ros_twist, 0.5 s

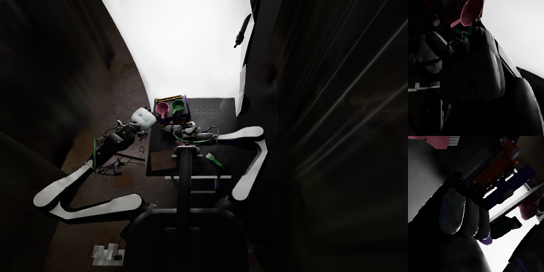R 453 81 94, 64 76 -12, -48 52 71, 86, tips 32 127 72, 34 14 80, 23 74 6, 39 72 -7, 54 70 -19. L 404 194 184, -5 -36 -93, 81 -56 18, 34, tips 34 -104 76, 36 -44 77, 19 -74 13, 34 -73 -1, 48 -73 -14. Camera -162 -47 1163, 46 -2 -89, -7 -100 -1

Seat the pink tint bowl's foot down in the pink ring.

right_twist: {linear: {x: 0.001, y: -0.001, z: 0.000}, angular: {x: 0.00, y: 0.00, z: 0.00}}
right_gripper: {position: 0.092}
right_thumb: {thumb_x: 0.000, thumb_y: 0.000, thumb_z: 0.000}
right_index: {index_x: 0.000, index_y: 0.000, index_z: 0.000}
right_middle: {middle_x: 0.000, middle_y: 0.000, middle_z: 0.000}
right_ring: {ring_x: 0.000, ring_y: 0.000, ring_z: 0.000}
right_little: {little_x: 0.000, little_y: 0.000, little_z: 0.000}
left_twist: {linear: {x: 0.095, y: -0.057, z: 0.019}, angular: {x: 0.04, y: -0.46, z: -0.97}}
left_gripper: {position: 0.032}
left_thumb: {thumb_x: 0.000, thumb_y: 0.000, thumb_z: 0.000}
left_index: {index_x: 0.000, index_y: 0.000, index_z: 0.000}
left_middle: {middle_x: 0.000, middle_y: 0.000, middle_z: 0.000}
left_ring: {ring_x: 0.000, ring_y: 0.000, ring_z: 0.000}
left_little: {little_x: 0.000, little_y: 0.000, little_z: 0.000}
